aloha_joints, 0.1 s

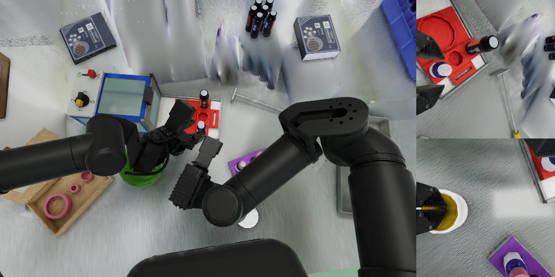R joints -78 -14 115 -131 -158 -63 -75, 230 18 73, 7 -4 -100, -48 -88 0, 5. L joints 106 130 83 -124 96 31 40, 411 23 121, 47 -44 -77, -67 -74 1, 39. Camera 176 -2 830, 27 -1 -96, -5 -100 0
[1.847, 2.271, 1.444, -2.157, 1.676, 0.537, 0.690, 0.36, -1.358, -0.250, 2.012, -2.292, -2.765, -1.099, -1.314, 0.05]

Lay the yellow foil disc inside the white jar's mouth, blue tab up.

[1.838, 2.257, 1.449, -2.174, 1.686, 0.543, 0.701, 0.37, -1.355, -0.250, 2.012, -2.291, -2.766, -1.096, -1.312, 0.00]
